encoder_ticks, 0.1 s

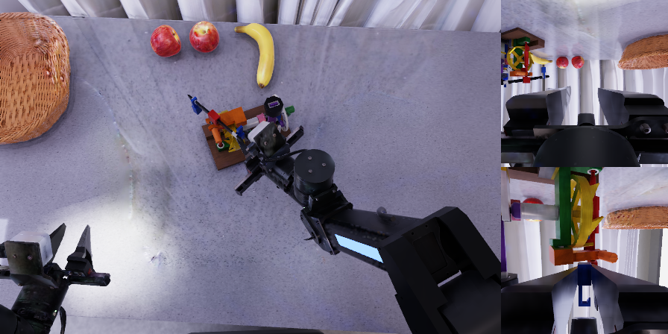R joints 24 117 46 56 -17 -6, 436 3 149, 71 66 -23, -68 73 0, 14. L joints 26 34 9 -3 29 14, 256 284 191, 91 -9 -40, 10 100 0, 38. Camera 156 -5 766, 34 -1 -94, -3 -100 0
2319,3380,2570,2689,1850,1975,14,2341,2437,2154,2017,2379,2205,38

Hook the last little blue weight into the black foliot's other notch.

2323,3375,2568,2682,1854,1978,0,2340,2436,2154,2013,2380,2204,39
